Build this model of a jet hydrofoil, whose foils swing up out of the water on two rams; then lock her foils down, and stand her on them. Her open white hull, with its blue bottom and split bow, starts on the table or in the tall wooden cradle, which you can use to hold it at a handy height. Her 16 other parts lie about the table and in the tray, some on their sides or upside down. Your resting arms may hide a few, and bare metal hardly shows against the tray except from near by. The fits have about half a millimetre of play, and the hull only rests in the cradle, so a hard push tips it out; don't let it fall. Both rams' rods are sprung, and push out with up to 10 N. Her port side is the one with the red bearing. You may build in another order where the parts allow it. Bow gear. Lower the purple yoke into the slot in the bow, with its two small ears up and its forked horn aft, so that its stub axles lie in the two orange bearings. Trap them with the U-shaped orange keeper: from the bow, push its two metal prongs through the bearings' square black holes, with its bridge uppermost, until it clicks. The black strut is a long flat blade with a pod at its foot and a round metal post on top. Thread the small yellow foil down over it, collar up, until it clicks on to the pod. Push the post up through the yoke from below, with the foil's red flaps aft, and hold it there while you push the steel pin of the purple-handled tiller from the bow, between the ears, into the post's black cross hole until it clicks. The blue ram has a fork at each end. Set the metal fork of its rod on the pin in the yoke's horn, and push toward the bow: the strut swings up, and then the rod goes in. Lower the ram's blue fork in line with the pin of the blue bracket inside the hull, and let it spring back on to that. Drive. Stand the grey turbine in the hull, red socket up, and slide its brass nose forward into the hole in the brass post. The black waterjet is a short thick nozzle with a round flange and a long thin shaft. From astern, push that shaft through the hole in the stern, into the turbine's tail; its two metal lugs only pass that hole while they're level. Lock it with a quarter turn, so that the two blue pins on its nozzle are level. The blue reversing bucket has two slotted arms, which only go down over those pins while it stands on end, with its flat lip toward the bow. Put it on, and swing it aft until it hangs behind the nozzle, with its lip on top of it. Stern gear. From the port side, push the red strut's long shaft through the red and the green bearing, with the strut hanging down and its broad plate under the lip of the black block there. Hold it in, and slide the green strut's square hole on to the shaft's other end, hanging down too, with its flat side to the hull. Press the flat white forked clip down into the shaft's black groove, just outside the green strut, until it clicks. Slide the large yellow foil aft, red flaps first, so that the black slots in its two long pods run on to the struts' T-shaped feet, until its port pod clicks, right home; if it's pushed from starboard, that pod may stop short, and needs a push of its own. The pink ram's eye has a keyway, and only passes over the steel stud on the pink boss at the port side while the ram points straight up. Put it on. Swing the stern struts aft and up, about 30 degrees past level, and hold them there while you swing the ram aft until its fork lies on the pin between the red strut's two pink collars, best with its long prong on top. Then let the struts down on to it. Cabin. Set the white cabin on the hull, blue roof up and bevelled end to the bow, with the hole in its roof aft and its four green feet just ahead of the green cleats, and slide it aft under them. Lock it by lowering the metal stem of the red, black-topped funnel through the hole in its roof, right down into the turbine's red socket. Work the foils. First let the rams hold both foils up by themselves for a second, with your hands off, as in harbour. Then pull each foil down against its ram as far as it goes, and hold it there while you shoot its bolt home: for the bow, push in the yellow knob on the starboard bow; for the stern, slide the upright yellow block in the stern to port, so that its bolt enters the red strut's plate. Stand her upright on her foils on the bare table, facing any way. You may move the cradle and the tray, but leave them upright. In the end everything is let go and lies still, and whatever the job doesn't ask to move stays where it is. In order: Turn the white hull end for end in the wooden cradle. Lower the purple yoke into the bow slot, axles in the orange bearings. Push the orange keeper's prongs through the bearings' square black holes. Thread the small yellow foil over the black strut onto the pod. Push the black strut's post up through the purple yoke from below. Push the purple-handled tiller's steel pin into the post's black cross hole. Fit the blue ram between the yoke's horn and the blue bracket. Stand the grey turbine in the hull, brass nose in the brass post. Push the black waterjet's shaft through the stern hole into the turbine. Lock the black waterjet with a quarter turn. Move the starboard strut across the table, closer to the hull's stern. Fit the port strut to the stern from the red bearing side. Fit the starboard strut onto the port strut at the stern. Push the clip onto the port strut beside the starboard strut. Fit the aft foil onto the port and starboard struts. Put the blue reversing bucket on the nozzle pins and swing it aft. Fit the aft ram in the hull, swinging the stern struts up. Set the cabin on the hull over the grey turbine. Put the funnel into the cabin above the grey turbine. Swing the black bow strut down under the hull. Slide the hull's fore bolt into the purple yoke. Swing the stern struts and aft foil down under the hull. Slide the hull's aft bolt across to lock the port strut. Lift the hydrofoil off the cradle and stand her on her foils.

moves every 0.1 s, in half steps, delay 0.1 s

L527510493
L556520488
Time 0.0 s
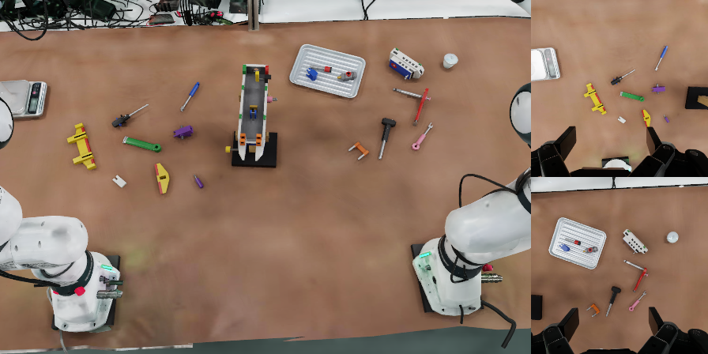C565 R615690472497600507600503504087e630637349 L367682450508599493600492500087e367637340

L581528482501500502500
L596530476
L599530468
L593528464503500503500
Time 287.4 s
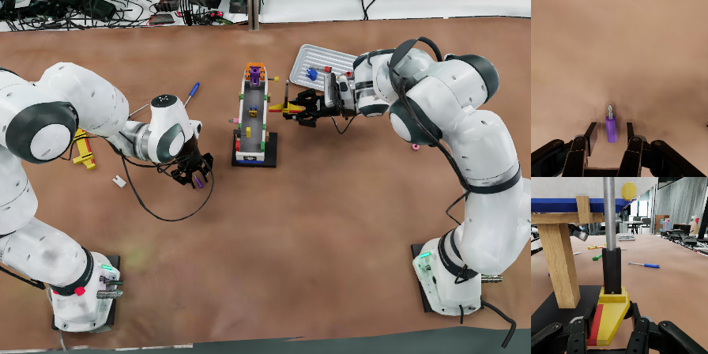C565 R516783447403526503503500600048e589668374 L446803388514597478585500552040e392646350

L500500500500500500460
L500500500500500500460
L500502500500500500476
L500502500500500500487
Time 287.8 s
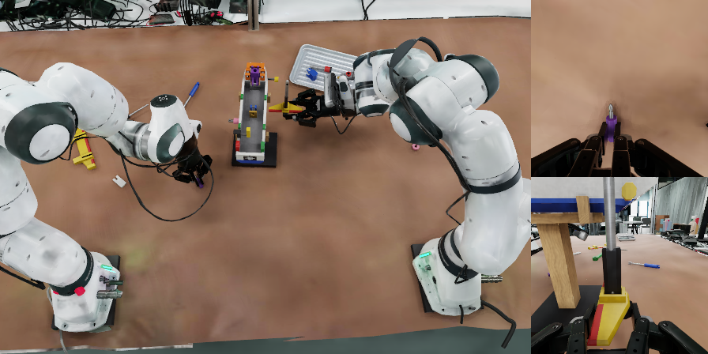C565 R516783447403526503503500600048e589668374 L446803388514597478585500552012e392645350

L500502500500500500487
L500502500500500500487
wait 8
L500494500
L500488500
L500470500
L500454500
L501410502498504501490
L502372499498508501490
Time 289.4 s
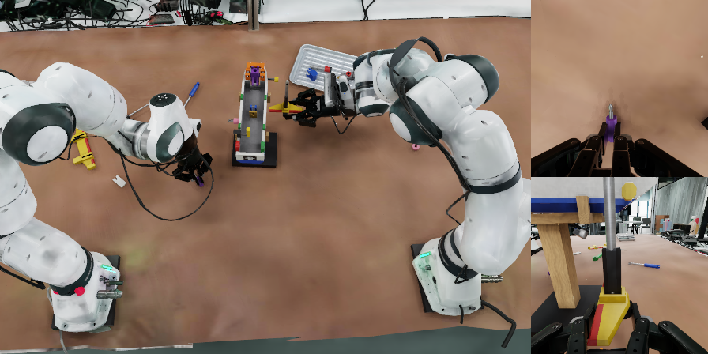C565 R516783447403526503503500600048e589668374 L446801388514597479586499552012e391644347

L506368509498524501490
L508380519499538503490
L507406527499550503490
L509432533500554504490
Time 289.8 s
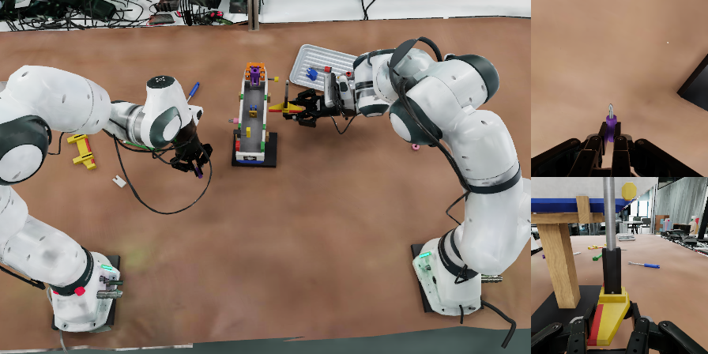C565 R516783447403526503503500600048e589668374 L448783389513597477591498541012e386638337

L510448539498554505490
L510454541498556505490
L511454543499556507490
L513454547499556507490
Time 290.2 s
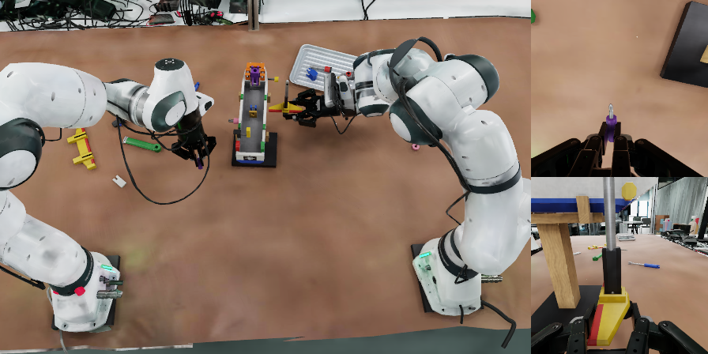C565 R516783447403526503503500600048e589668374 L450774392507597476599497515012e385637335

L514456546499556507490
L517456547497556508490
L519458546497556508490
L518458549499556507490
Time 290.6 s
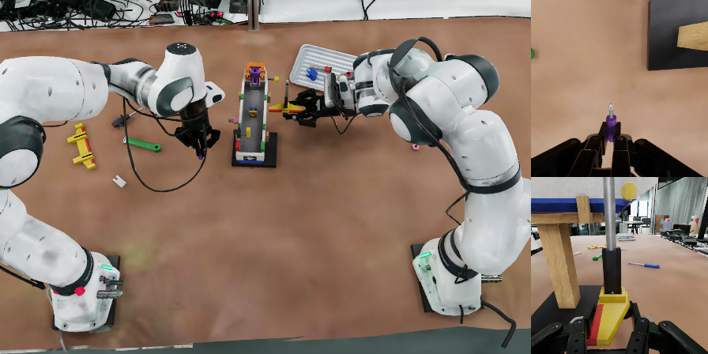C565 R516783447403526503503500600048e589668374 L452766396500597475599497487012e385638336

L518458549499556507490
L516456550499556509490
L514454550499554509490
L515454552499554509490
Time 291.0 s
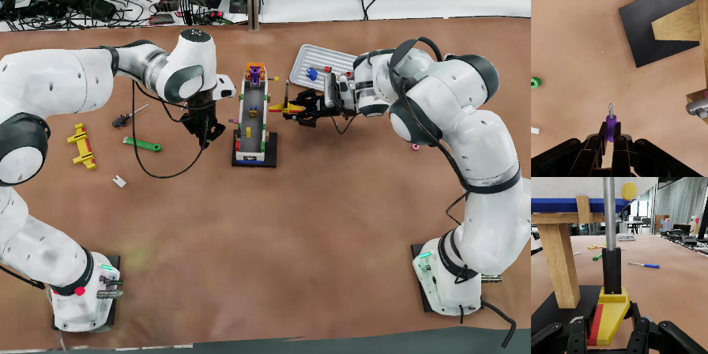C565 R516783447403526503503500600048e589668374 L455759400493597476591496459012e387639338

L515454552499554509490
L514454555501554508490
L514454555501554508490
L512452556501554508490
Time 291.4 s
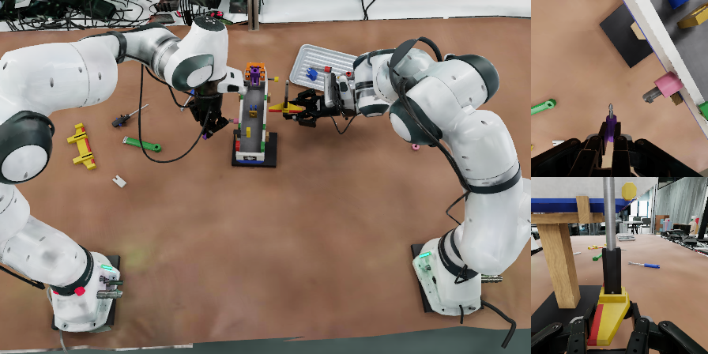C565 R516783447403526503503500600048e589668374 L458752405487597480576497435012e389640339

L512452556501554508490
L512450556501554508490
L513450557502554510490
L513450557502554510490
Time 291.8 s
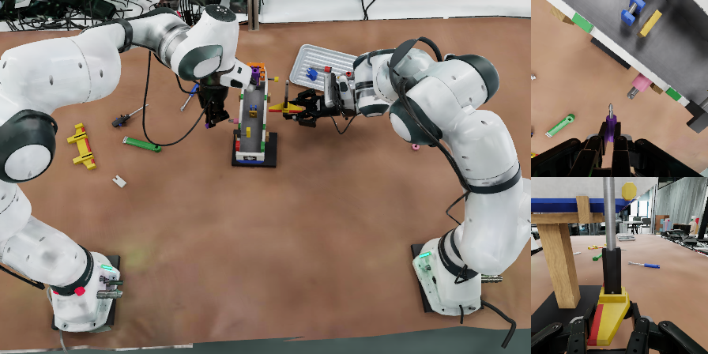C565 R516783447403526503503500600048e589668374 L460744409483597485554497416012e390640340

L513450557502552510490
L513450557501552508490
L512450560503552507490
L510450561503552507490
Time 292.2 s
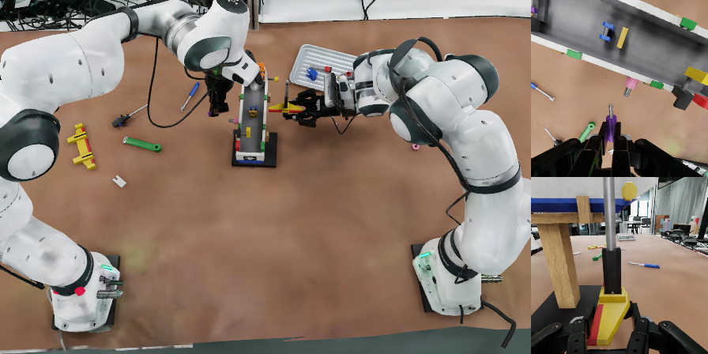C565 R516783447403526503503500600048e589668374 L463737413479597491528497404012e391641341

L510450561504550509490
L509448559504550509490
L511448558504550509490
L512448560503550507490
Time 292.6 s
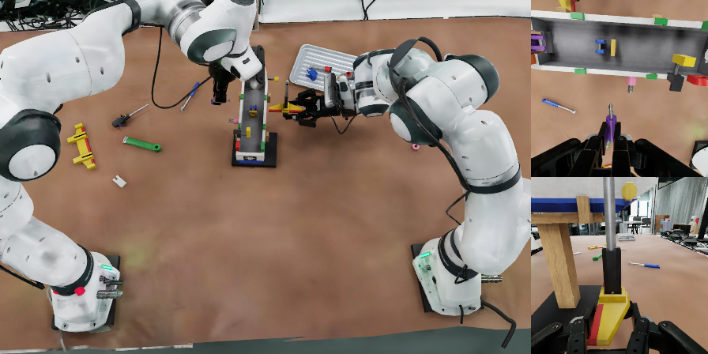C565 R516783447403526503503500600048e589668374 L466729418478597499500499400012e392642342

L513456564503550507490
L515462567503550507490
L517476573503550507490
L521488578503550507490
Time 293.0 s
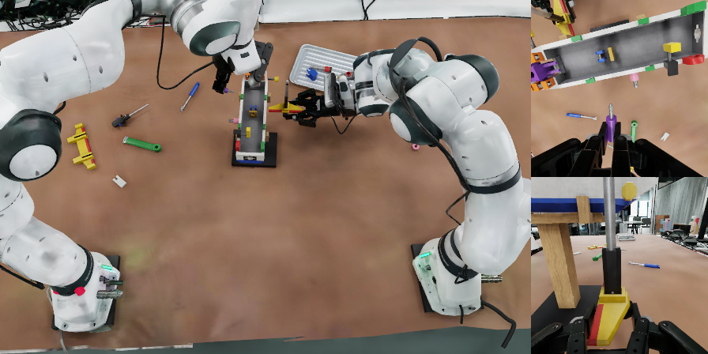C565 R516783447403526503503500600048e589668374 L469722424479597507468500405012e393643343

L525496583503550507490
L529500587502550506490
L533502590504550505490
L533500592503548503490
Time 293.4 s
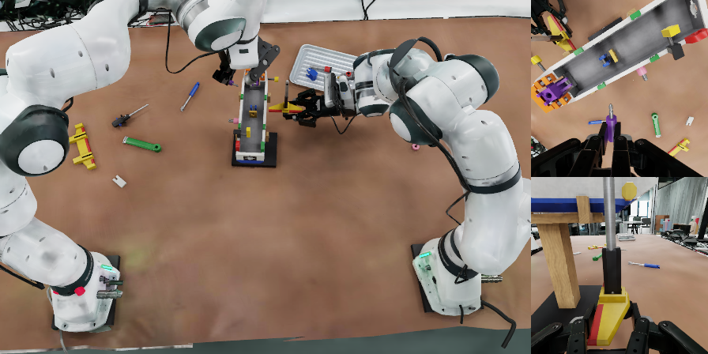C565 R516783447403526503503500600048e589668374 L473722430479597512445499416012e395645346

L531500593505548502490
L529498592505548502490
L529498592504550500490
L526496591504550500490
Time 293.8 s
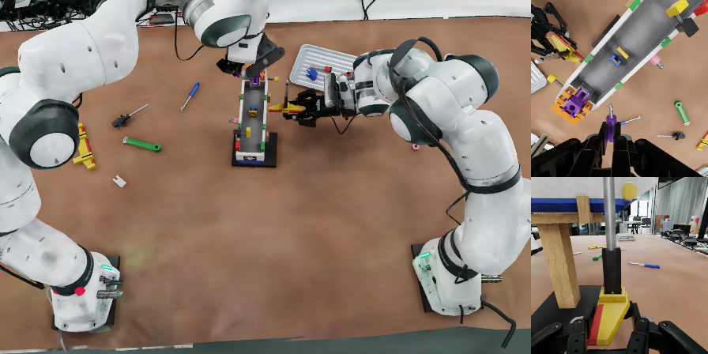C565 R516783447403526503503500600048e589668374 L479722438484597517424499435012e397648350

L526496591504548500490
L526498591505548502490
L527498593503548503490
L529500592503548501490
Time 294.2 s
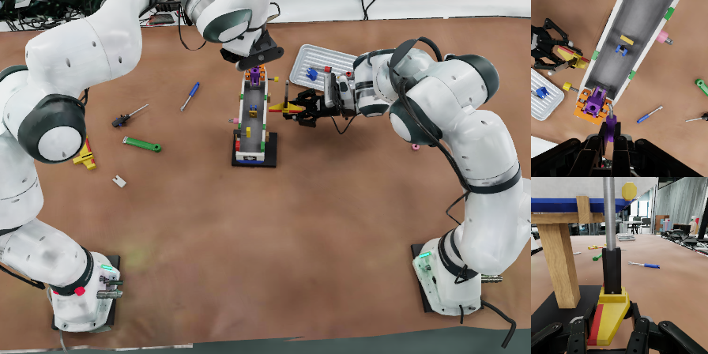C565 R516783447403526503503500600048e589668374 L484722446489597522409499459012e399651354

L530500594503548501490
L528500595504548498490
L525514593504546498490
L522526590504544498490
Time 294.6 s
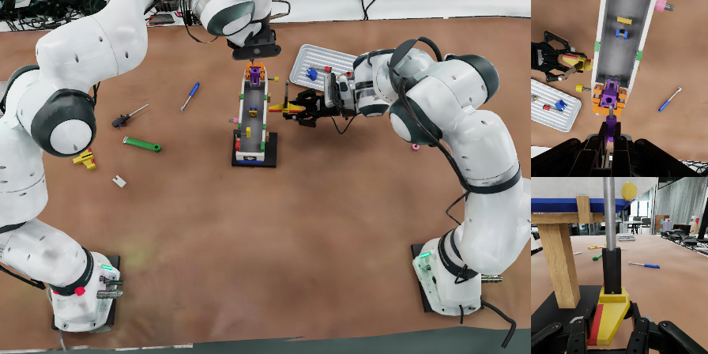C565 R516783447403526503503500600048e589668374 L490722454496597524401499486012e401655359

L512524577502530499490
L502532562502514499490
L495532552504504500490
L492532544
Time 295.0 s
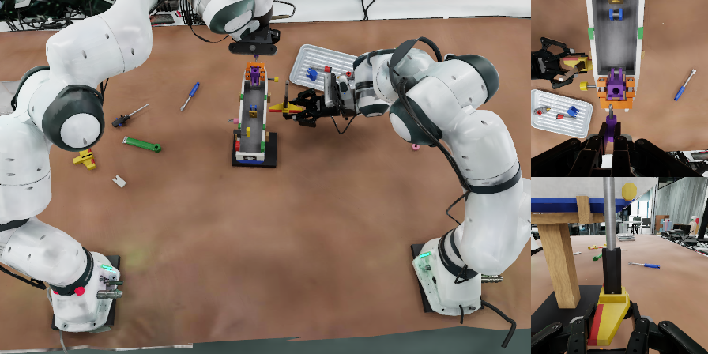C565 R516783447403526503503500600048e589668374 L493727459501597524400500504012e402660364

L488530539
L486524536
L483522533
L481520534
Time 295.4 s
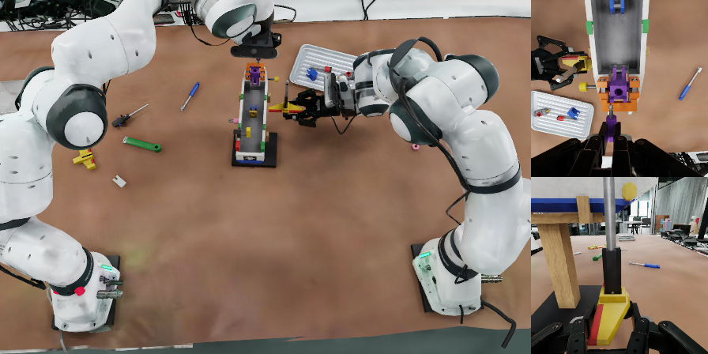C565 R516783447403526503503500600048e589668374 L495731461501597524400500505012e402662365

L479520532
L479522534503496501490
L479520534503494501490
L479516534504494500490
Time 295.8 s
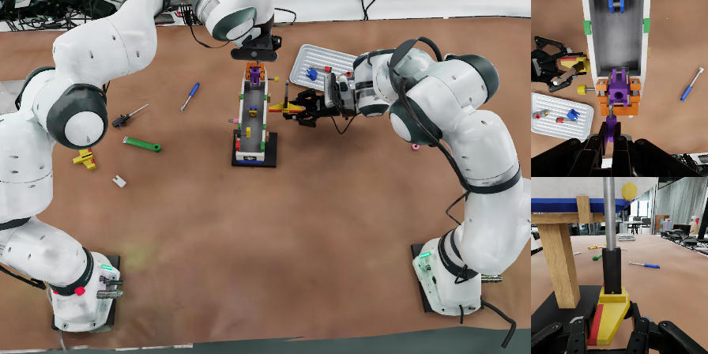C565 R516783447403526503503500600048e589668374 L495733461502597524400500506012e402662365

L481512534504494500490
L481512532504494500490
L478512531503494503490
L478512531503494503490
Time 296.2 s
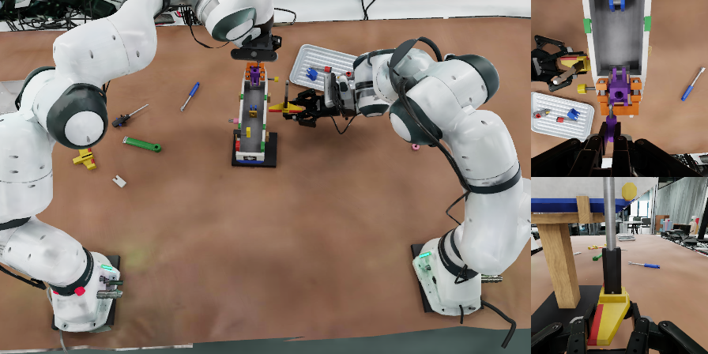C565 R516783447403526503503500600048e589668374 L495733461502597524400501506012e402662366

L478512531503494503490
L478512531503494503490
L478512531503494503490
L478512531503494503490
L481514527503494501490
L490508519500494500490
L499500509
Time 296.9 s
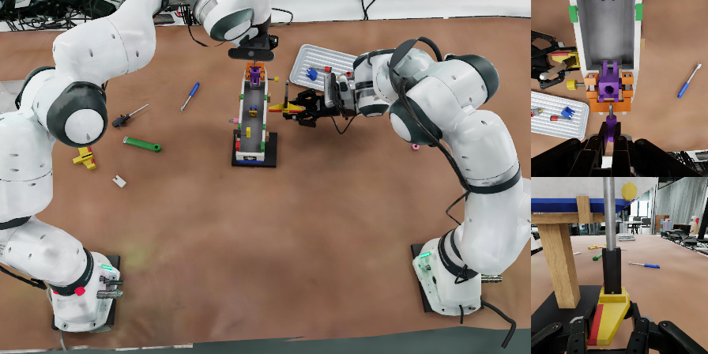C565 R516783447403526503503500600048e589668374 L492735464500597525400499506012e401663367

L506490504
L510486503
L508486503
L506486504
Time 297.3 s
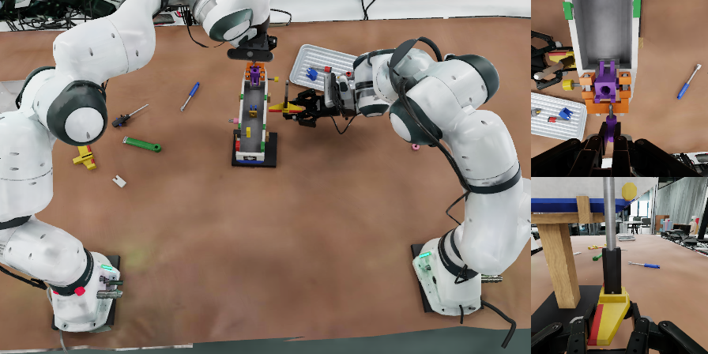C565 R516783447403526503503500600048e589668374 L491736464500597525400499506012e401663367

L507486506
L507486506
L506488504
L506488504
L506488504
L506488504
L506488504
L506488504
L504488505
L503492503
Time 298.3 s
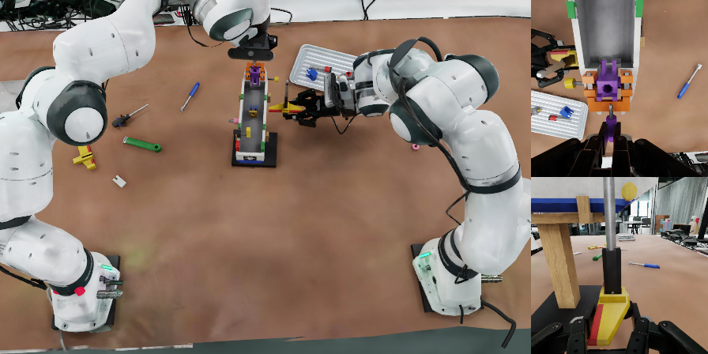C565 R516783447403526503503500600048e589668374 L492735464500597525400499505012e401663367

hold
hold
hold
hold
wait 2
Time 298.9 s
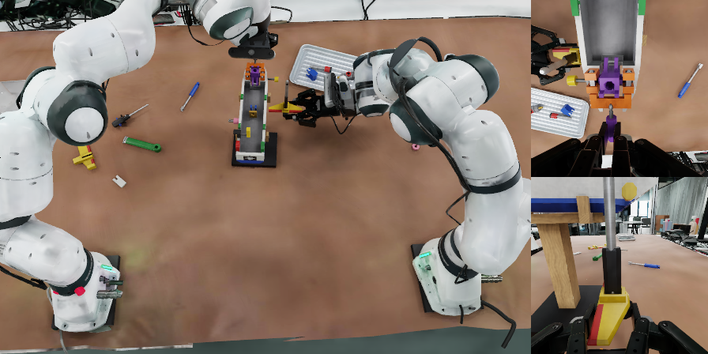C565 R516783447403526503503500600048e589668374 L492735465501597525400500504012e401663367

hold
hold
hold
hold
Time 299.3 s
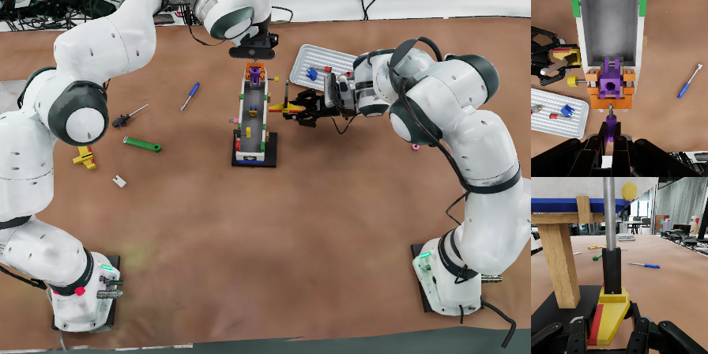C565 R516783446403526503503500600048e589668374 L492735465500597525400499504012e402664367

hold
R496514500
R493528499
R491540499498500501490
R490554502
R488562507
R486564512
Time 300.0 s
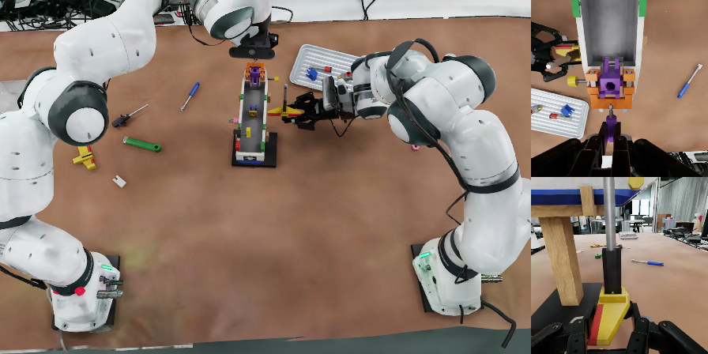C565 R515786444404526502502501600048e588669375 L492735465500597525400499504012e402664367

R483562516499504503490e466560516
R481560516e464560512
R472550516
R462542513
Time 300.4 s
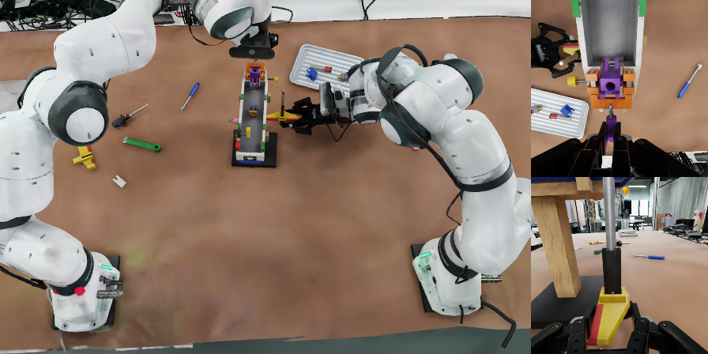C565 R513793445403525502503502600048e585675377 L492735465500597525400499504012e402664367

R451528513
R446518511
R444516512
R447518513e462532481
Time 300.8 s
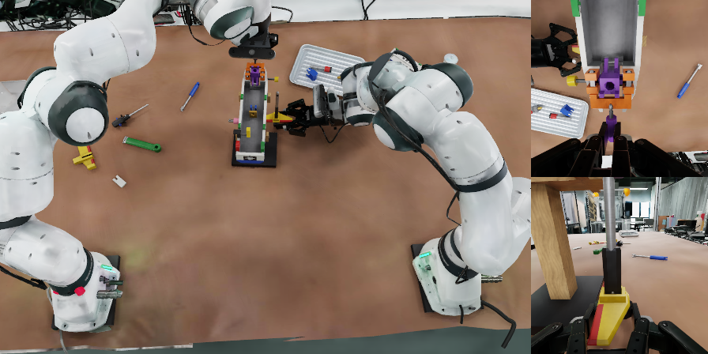C565 R507795445403524501502501600048e582679377 L492735465500597525400499504012e402664367

R448522515497504497490e460532482
R448524515496504495490
R448526515495504493490
R448524517495506493490
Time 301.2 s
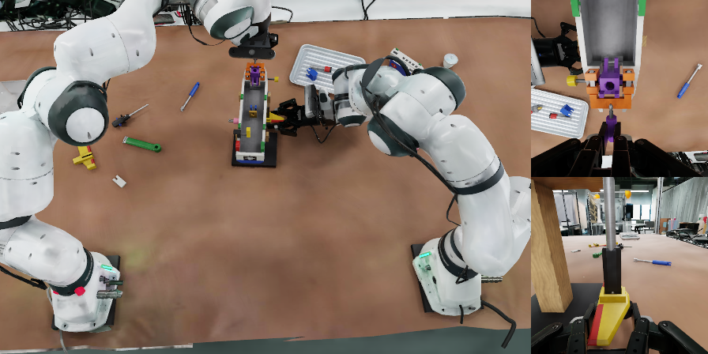C565 R500794445403523501501500600048e579680375 L492735465500597525400499504012e402664367

R453514517496506495490
R457506517496506495490
R470500517496506495490
R481496516496506495490
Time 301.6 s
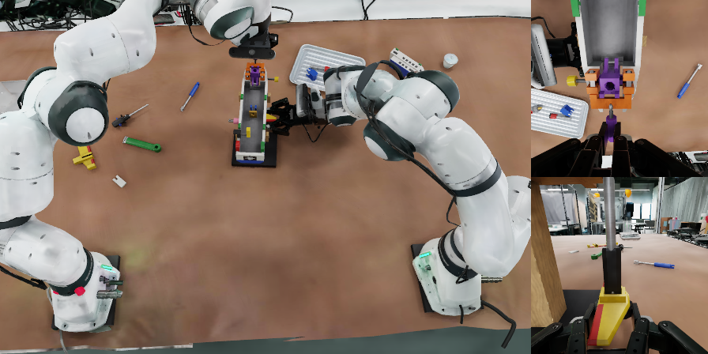C565 R494794445403524501501500600048e577682374 L492735465500597525400499504012e402664367

R488496513494506496490
R493490514495506498490e484500481
R496488512494506496490e485496478
R497484510497506497490
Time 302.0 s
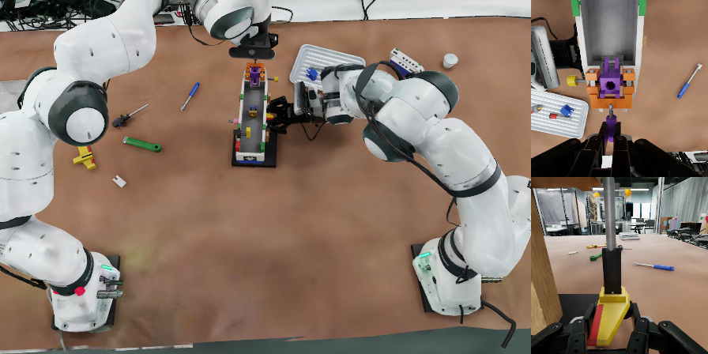C565 R492793446403524501501500600048e577682373 L492735465500597525400499504012e402664367

R495488504495504498490
R497490503495504498490
R499494503495506498490
R500496504495506498490
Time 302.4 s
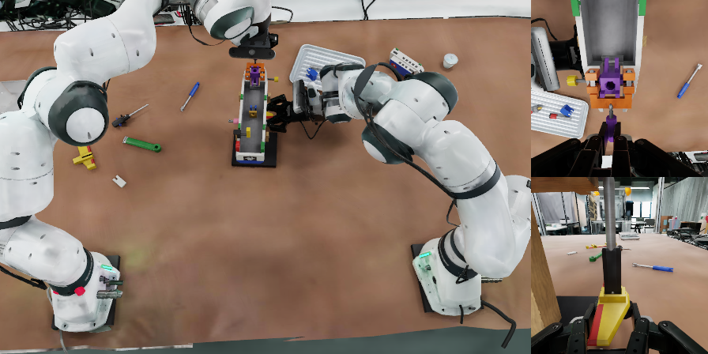C565 R492791447403525501501500600048e576681372 L492735465500597525400499504012e402664367

R499496503495506498490
R499496503495506498490
R499496503495506498490
R500496504495506498490
R500496504495506498490
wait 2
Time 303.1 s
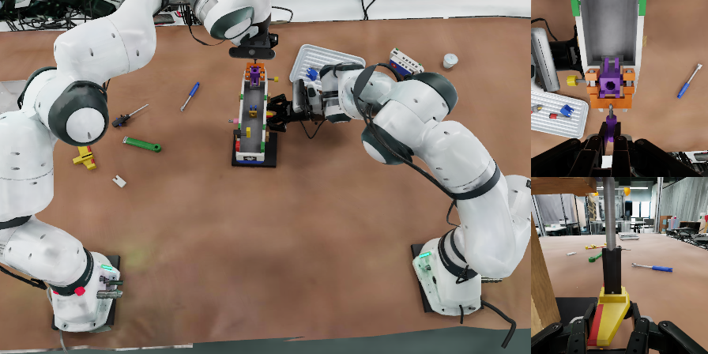C565 R492791447403525501502501600048e575681372 L492735465500597525400499504012e402664367

hold
hold
hold
R503502497
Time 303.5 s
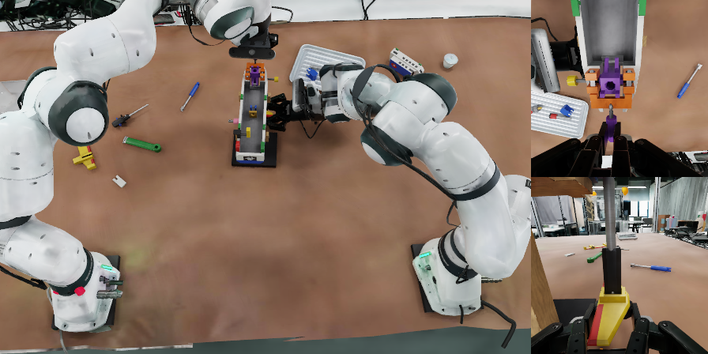C565 R491791447403525502503502600048e575681371 L492735465500597525400499504012e402664367

hold
hold
hold
R501496502
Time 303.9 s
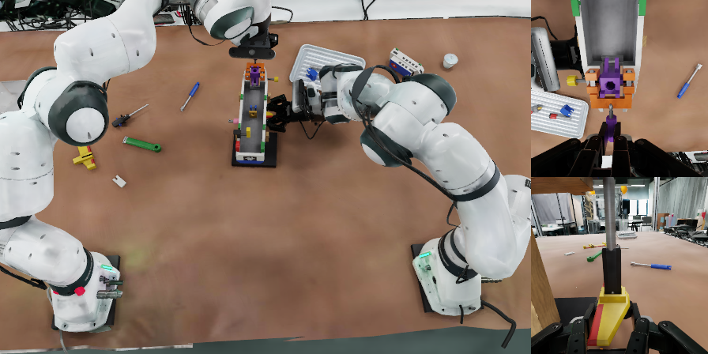C565 R492791447403526503504502600048e575681370 L492735465500597525400499504012e402664367

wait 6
R500498500
R500498500502500499490
R500496500
hold
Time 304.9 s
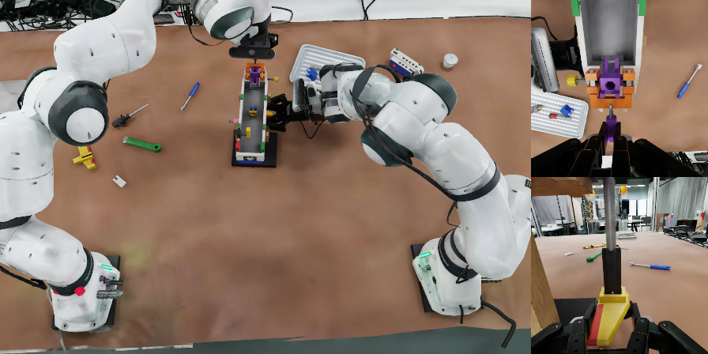C565 R492791447403526503504502600048e575680370 L492735465500597525400499504012e402664367

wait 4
R499500498
R498498501
hold
hold
hold
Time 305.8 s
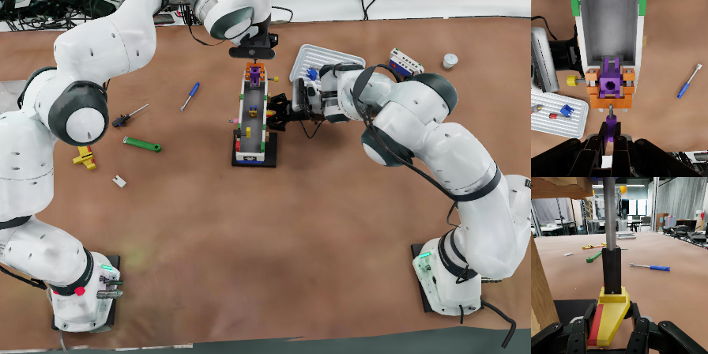C565 R491790447403526504504502600048e575680370 L492735465500597525400499504012e402664367

hold
hold
R500500500
R498498501
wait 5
R500498500
R500496500
R500494500
R500494500
R502494499
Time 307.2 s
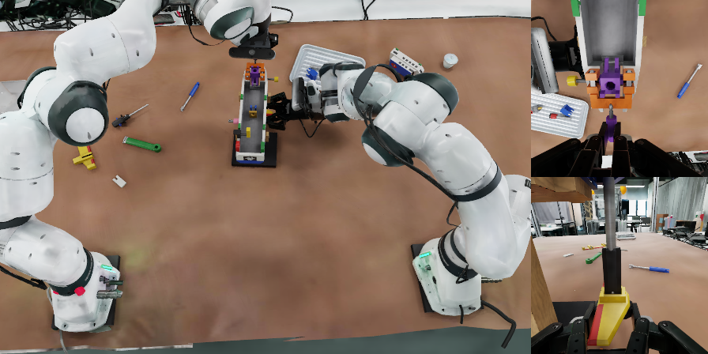C565 R491789448403526504504501600048e575679370 L492735465500597525400499504012e402664367

R501494497
R501492497
R502492495
R502492495
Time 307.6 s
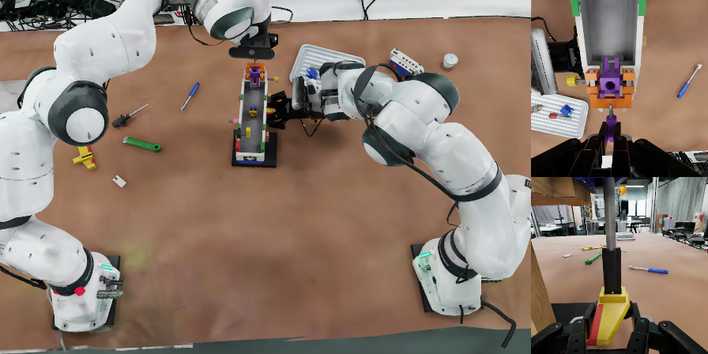C565 R491788448403526504505501600048e575679370 L492735465500597525400499504012e402664367

R501492493e495494489
R501494493e494496490
R501494493
R499496492
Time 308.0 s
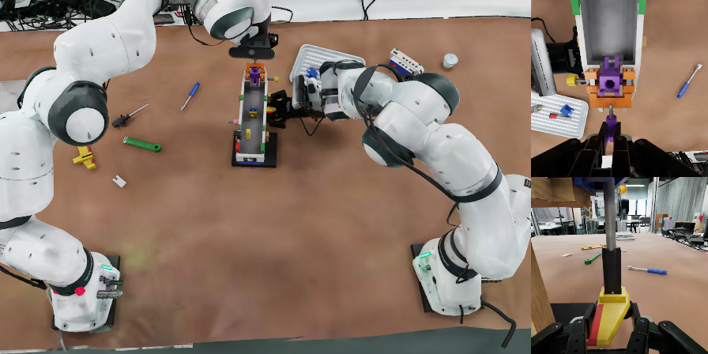C565 R492787449404526504504500600048e575679369 L492735465500597525400499504012e402664367

R498496490
R498496490
R498496490
R498496490
R498496490
R498496490
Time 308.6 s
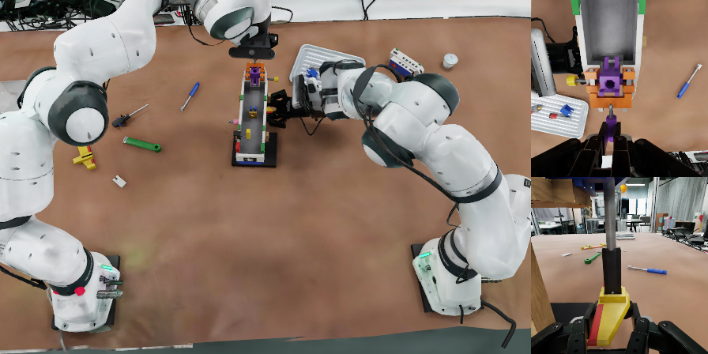C565 R492787449404527504504500600048e575678369 L492735465500597525400499504012e402664367

R499496492
R498496494
R498496496
R498498496
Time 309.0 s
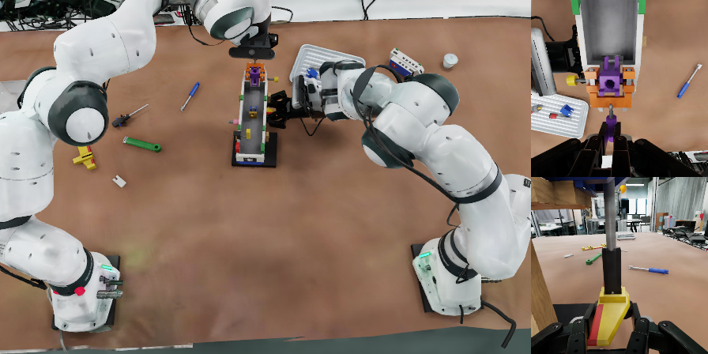C565 R491787448404527504504502600048e574678368 L492735465500597525400499504012e402664367

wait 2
R499494498
R499490498
R499486498
R499482498
R499482498
R501482497
